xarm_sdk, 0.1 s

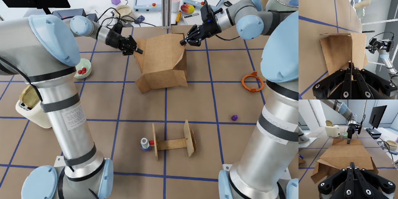R 649 -81 192, 0 82 -57, 100 0 0, 1. L 637 133 146, -19 -89 -41, -2 -42 91, 3. Camera 1 -2 775, 49 10 -87, 6 -100 -8
right.set_servo_cartesian([648.7, -81.4, 192.0, -179.5, -55.3, 89.7])
right.set_gripper_position(7)
left.set_servo_cartesian([637.5, 133.3, 146.0, 114.4, 3.6, -10.5])
left.set_gripper_position(34)

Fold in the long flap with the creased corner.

right.set_servo_cartesian([647.9, -80.1, 169.2, -179.7, -55.2, 89.9])
right.set_gripper_position(5)
left.set_servo_cartesian([637.4, 133.4, 146.2, 114.4, 3.6, -10.6])
left.set_gripper_position(0)
